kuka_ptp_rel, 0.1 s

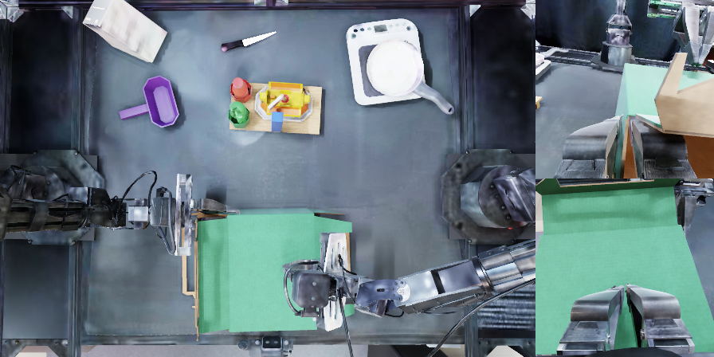R joints 26 -4 29 -49 29 67, -129 -28 161, 4 73 -68, 100 -7 -1, 0. L joints -10 11 67 -11 -72 -5, -34 73 111, -1 -99 -11, -99 -1 13, 3. Camera 2 4 852, 4 1 -100, 0 -100 -1

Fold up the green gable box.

R: PTP_REL {A1 1.16, A2 -1.81, A3 3.25, A4 -4.00, A5 -0.32, A6 4.78}
L: PTP_REL {A1 -0.68, A2 0.05, A3 -0.11, A4 -0.99, A5 0.01, A6 0.63}
L: GRIP(0.0)
